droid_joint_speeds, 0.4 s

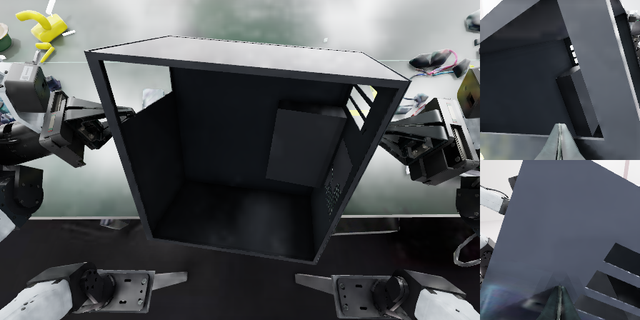R joints -10 58 31 48 -89 23, 222 -177 313, 18 98 1, 98 -18 -3, 0. L joints 9 60 30 44 80 -19, 257 185 301, 34 -94 4, -94 -33 10, 0. Camera 54 6 554, 45 1 -89, 2 -100 0

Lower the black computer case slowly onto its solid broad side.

[-0.04, 0.03, -0.06, -0.16, 0.00, -0.05, 1.00, 0.04, -0.04, -0.07, -0.21, 0.00, 0.05, 1.00]
